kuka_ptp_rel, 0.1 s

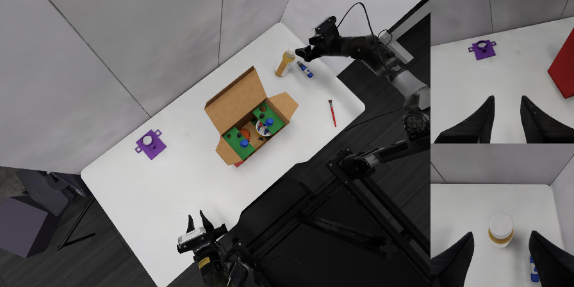R joints -13 98 -79 16 35 -26, 471 -386 234, 68 2 -73, 3 -100 0, 63. L joints 22 44 -37 -39 50 55, 241 297 263, 75 -20 -63, -27 -96 -1, 29. Camera 280 197 948, 15 -13 -98, -62 -78 1

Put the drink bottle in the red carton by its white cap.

R: PTP_REL {A1 -0.01, A2 0.61, A3 -0.10, A4 0.32, A5 -0.38, A6 -0.46}
R: GRIP(63.0)
L: PTP_REL {A1 0.19, A2 -0.56, A3 0.54, A4 -0.51, A5 -0.64, A6 0.87}
L: GRIP(27.5)
